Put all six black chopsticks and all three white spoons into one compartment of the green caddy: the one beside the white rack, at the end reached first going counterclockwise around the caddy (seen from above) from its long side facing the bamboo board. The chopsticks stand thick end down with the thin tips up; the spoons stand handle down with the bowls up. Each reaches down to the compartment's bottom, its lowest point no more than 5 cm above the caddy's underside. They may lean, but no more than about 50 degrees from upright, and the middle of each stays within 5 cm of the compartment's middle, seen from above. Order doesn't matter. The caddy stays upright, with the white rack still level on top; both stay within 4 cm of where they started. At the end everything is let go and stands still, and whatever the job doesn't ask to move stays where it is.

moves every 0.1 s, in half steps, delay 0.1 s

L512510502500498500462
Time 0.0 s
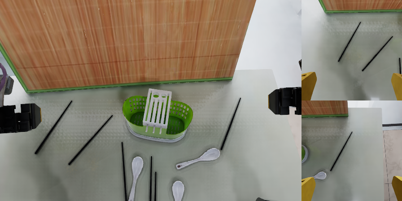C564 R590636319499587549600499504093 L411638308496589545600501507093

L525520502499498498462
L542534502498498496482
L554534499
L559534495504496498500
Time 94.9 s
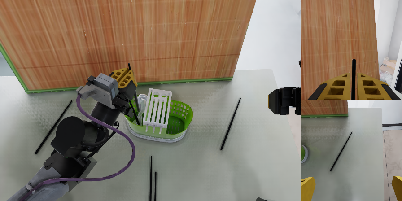C564 R590636319499587549600499504093 L486614327546476586587493452004

L502596504
L502604506
L502608506498500501497
L502606504496500502497
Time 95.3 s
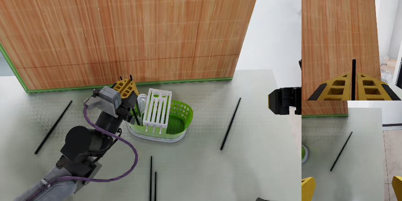C564 R590636319499587549600499504093 L486627327546476586587493452004

L501596502494500502497
L497574499
L497564499
L497564497496500502497
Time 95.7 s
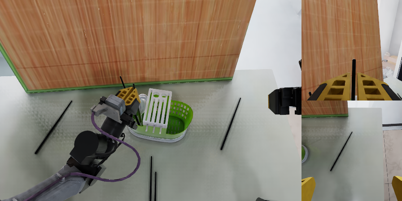C564 R590636319499587549600499504093 L486638328546477586587493452004

L497568499495500504497
L497564497493500505497
L497558497493500505497
L497556497493500505497
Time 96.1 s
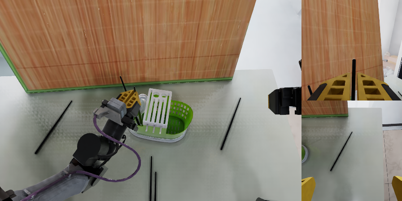C564 R590636319499587549600499504093 L487642328546477586587493452004

L497558497493500505497
L497562497492500506497
L497562497492500506497
L497554497492500506497
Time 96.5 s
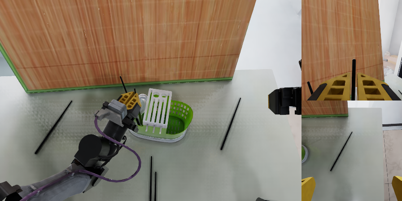C564 R590636319499587549600499504093 L487645328546477586587493452004

L496548495493500505497
L496544495493500505497
L496546495492500506497
L497548497492500506497
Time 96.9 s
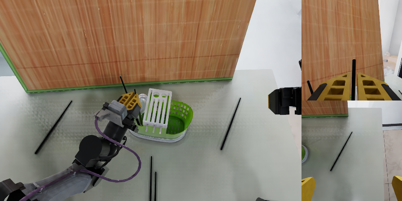C564 R590636319499587549600499504093 L487645328546477586587493452004

L497548497490500507497
L497542499492500506497
L497526499495500504497
L499512498
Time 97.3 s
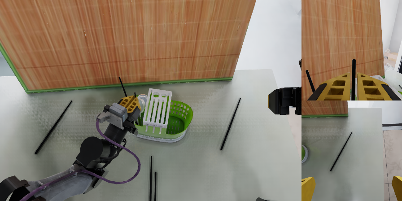C564 R590636319499587549600499504093 L486650328546480587587493452004

hold
hold
hold
L500500500498500501523
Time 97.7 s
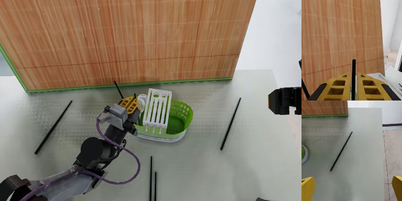C564 R590636319499587549600499504093 L486651327546481587587493452004

L500500500500500500523
L500500500500500500516
hold
hold
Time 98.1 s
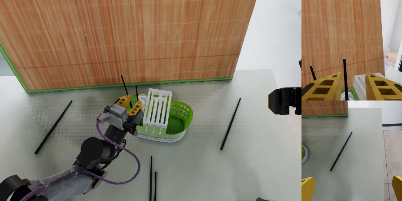C564 R590636319499587549600499504093 L486651327546481587587493452025

hold
L493502490499500503500
L487502479497500503500
L481508465491504508500
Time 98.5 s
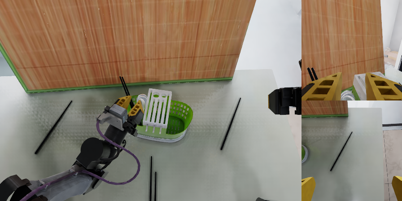C564 R590636319499587549600499504093 L486653327546482587587493452025

L476502454488510514500
L463488474490508513500
L452486501489506515500
L443496529484504518500
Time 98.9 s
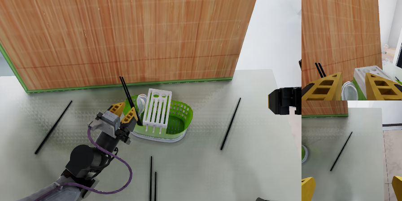C564 R590636319499587549600499504093 L481650322548485586587494451025

L445500539478504520500
L452492540476508519500
L454482539475510517500
L449488533470508517500
